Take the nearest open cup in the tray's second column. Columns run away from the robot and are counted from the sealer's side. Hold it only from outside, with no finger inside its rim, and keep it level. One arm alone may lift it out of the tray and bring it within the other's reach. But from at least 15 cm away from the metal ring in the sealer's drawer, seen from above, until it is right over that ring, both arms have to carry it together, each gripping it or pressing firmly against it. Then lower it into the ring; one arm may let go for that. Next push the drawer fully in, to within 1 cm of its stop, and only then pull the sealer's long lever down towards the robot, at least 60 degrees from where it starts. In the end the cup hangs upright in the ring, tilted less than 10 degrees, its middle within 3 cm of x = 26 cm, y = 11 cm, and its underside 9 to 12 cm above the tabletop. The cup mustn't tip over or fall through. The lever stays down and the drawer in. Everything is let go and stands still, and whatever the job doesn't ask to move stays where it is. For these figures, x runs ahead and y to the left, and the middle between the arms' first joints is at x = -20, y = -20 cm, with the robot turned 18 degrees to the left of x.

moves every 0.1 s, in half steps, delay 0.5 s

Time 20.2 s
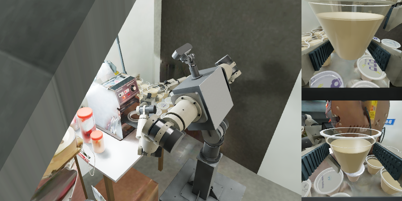C534 R498723608411511455455500589074e628725668 L497733610529524593596497471060e482740477

R500500500500500500492
R500500500500500500495
R500500500500500500495
R500500500500500500506
hold
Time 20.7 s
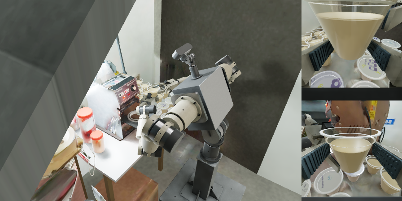C534 R498723608411511455455500589072e628725668 L497733610529524593596497471060e482740477

hold
hold
R505500489500504500500 L503498490500502500490
R508500477 L508498480500506500490
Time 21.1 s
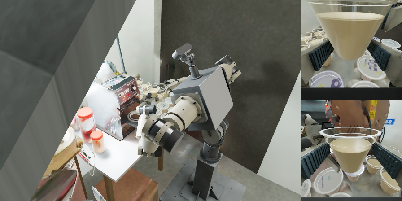C534 R498723608411511455455500589072e628725667 L497733610529524593596497471060e482740477

R510498473498504501500 L510500476500506503490
R509498474498506501500 L509498474500504503490
R509498474498506501500 L509498474500506500490
R509496474498506501500 L510500476500506500490
R510496473 L510500476500506503490e509508489
R506498484 L505500487e515508497
R501498484498504501500 L500498486
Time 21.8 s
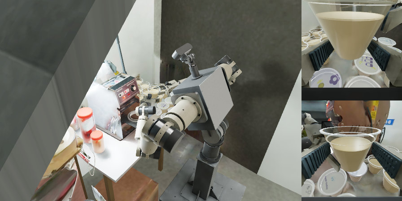C534 R499723604410511458458499591071e629731661 L498733605532525591595498468060e480741474

R500498476498506501500 L502498474500504500490
R500498473498504501500e494518470 L503498473498506501490
R502496472498504501500e493516473 L499498474
R502498472500504500500 L500498473501504502490e501506484
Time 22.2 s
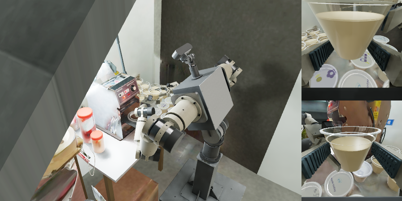C534 R501722599408510461461499592071e630737654 L500733600535525590593498464060e479742471

R500498473498504501500 L502500474501506502490
R500498473498504501500 L502498474
R501498484 L501500484
R498498484 L497500485498504501490
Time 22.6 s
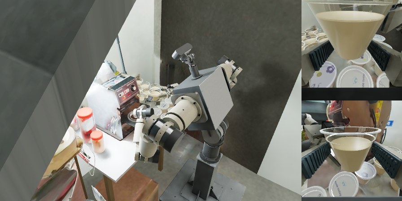C534 R501722594407509465465499593070e629741647 L500732596538526589592498461060e478743468

R494498477500502500500 L493500476
R492496474500504503500 L492500474e495504482
R493498473 L493498476500504500490
R493500473500504500500 L492498474
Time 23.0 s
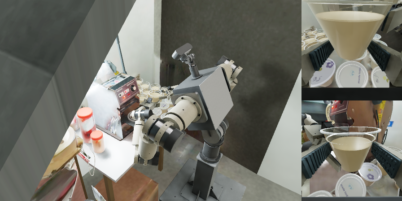C534 R501721588406508467467500595070e628745639 L500731590540526588591499459060e477744465

R492498474 L490500473500502503490
R493496473498502501500 L493500476500504503490
R496498483 L495498486
R491500484 L491500484
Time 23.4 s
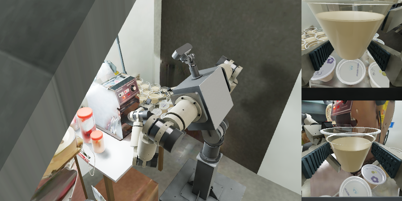C534 R500721584405507469469499595070e626747633 L499731585542526587590499457060e474744461

R487498478 L488500476
R488496476498502501500 L488500476500502503490
R488496476 L487498478
R487498475 L487498478
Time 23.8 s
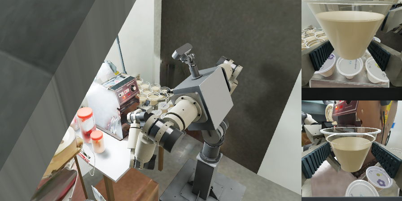C534 R498721578404507472471499596070e624749625 L498731580544527586589500455060e471743457

R487498475498502501500 L487498475500504500490
R488498476 L488500476e472486474
R485498479 L483500480
R483498480 L482500478
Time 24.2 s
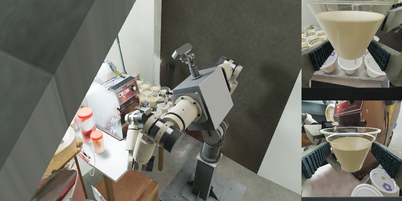C534 R496720574404506472472499596070e622750620 L495730576544527585589500454060e468742453

R485498479500502500506 L482500478500500503490
R485498479 L485500479e425440450
R484498477 L484502477
R482498478498502501500 L481504477500502503490e465462468
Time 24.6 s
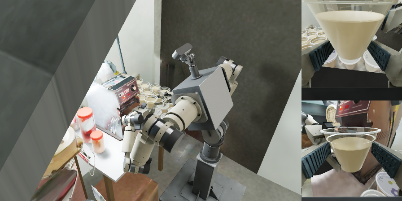C534 R493720569404506473473500596070e619750614 L492730571546528585588500452060e463739447

R483498480 L482502478e477470475
R483498480e481496491 L483500480
R483498480e479496495 L481500479
R482498481 L481500479
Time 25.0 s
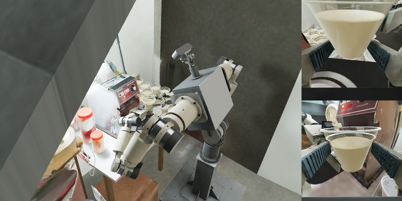C534 R489719564404506474474499597070e616750609 L489729566546528585588501452060e450730438

R481500479 L481500479500500503490
R482498481 L482500481
R483498483 L482500481e500494483
R483498483500500503500 L483500483e504502485
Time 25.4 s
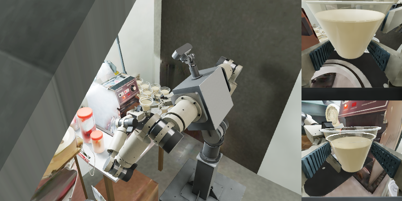C534 R486719560403505475475500597070e613749605 L485729562546528584588501452059e444723432

R489498488e485496506 L489500488e506506491
R489500491e480496514 L489500491
R487500489 L486500488e506506491
R487500489 L487500489e506506491
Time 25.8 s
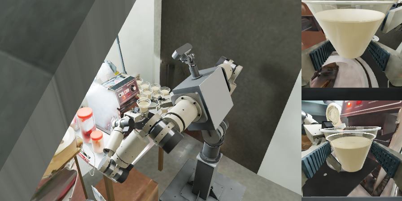C534 R482719555403505475475499597069e608747601 L481729557546529584588502452059e440715426

R489500491 L489500491
R491498491e481494511 L490500490
R491498491e480494517 L491500491
R491500491 L493502493
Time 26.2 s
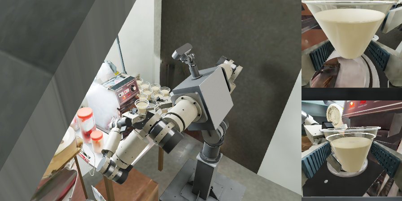C534 R479719552403504475475499597069e605746601 L478729554546529584587502452059e440714423

R491500494 L493502493
R494500495 L494500495
R495498496 L494500495500500503490e491482494
R495498496e484496519 L495500493e491480494
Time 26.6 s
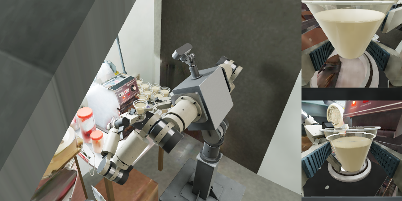C534 R476719550403504475475500597069e602745601 L475729552546528584588502452059e441714421

R495500496e482494523 L497500495
R495500496 L498500497
R495498496 L497500495
R496500498 L497500495
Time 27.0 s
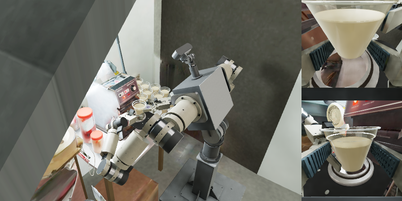C534 R475719549403504475475499597069e601745601 L474729551546529584588502452059e441714420

R498500497 L498500497
R498500497e489496515 L498500497e493486497
R496500498e485496518 L498502497e493484497
R496500498 L496502498
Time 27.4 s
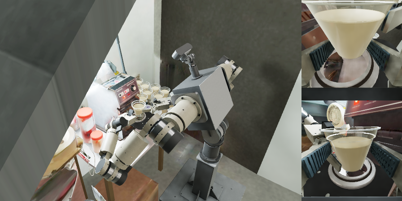C534 R474719548403504475475499597069e598744603 L472729550545529584588503452059e440711419

R496500498 L498500497
R496498498 L498500497
R498498497 L498500497
R498500497 L497500495
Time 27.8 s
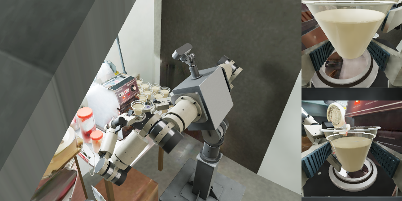C534 R473719547403504475475499597069e596743604 L472729549545529584588503452059e440710418

R496500498 L498500497
Re493498510
Re495498511 Le494490499
Le494490499
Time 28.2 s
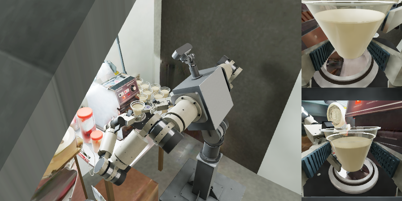C534 R472719547403504475475499597069e595742604 L471729549545529584588503452059e439709418

hold
hold
hold
R495500503498498501490 L497500502
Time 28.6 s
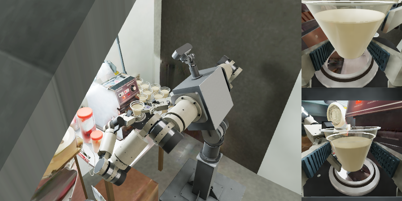C534 R472719546403504475475499597069e594742605 L471729548545529584588503452059e439709417

R492500506 L492500506
R493500505 L495500503500500500514
L500500500500500500510
L500500500500500500506
hold
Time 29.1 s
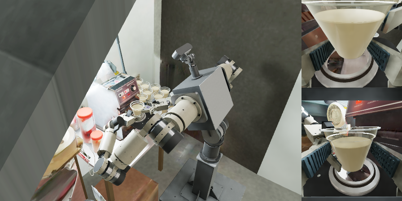C534 R472719546403504475475499597069e594742605 L471729548545529584588503452059e439708417

hold
hold
L496500488500506500500
L494498477500510500500
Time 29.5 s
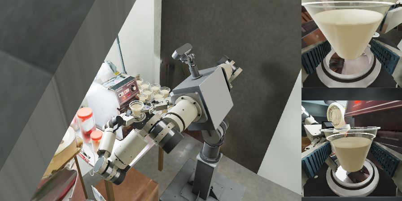C534 R471719547403503474474500597068e593742606 L470729549545529584588503452069e439708418

L490496475500510500500
L492498486500506500500
L495498486500504500500
L498498477501506502500
L496498473500506500500
L498500472500506500500e498484484
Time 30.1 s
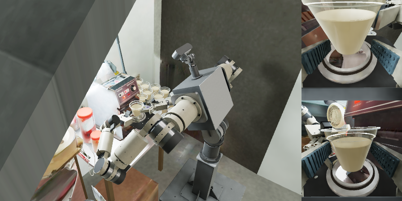C534 R471719547403503474474500597068e593742606 L469729545550530581585503447069e439708417

L497500478e497482485
R500506500 L492500479
R499514498 L491500477500498500500
R497516500 L490502475
